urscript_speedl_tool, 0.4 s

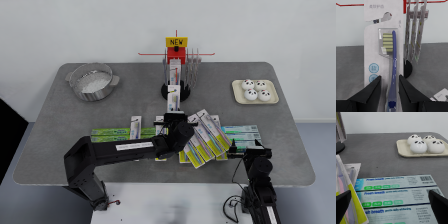R 316 806 385, 4 26 97, 100 3 -5, 92. L 17 698 476, 2 24 97, 100 3 -3, 20. Camera 918, -2 83 56, 100 2 0

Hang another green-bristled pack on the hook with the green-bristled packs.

speedl(in_tool([0.000, 0.000, 0.000, 0.00, 0.00, 0.00]), a=5) # right
rq_move(0) # right
speedl(in_tool([0.004, 0.012, 0.040, 0.02, 0.05, -0.02]), a=5) # left
rq_move(255) # left
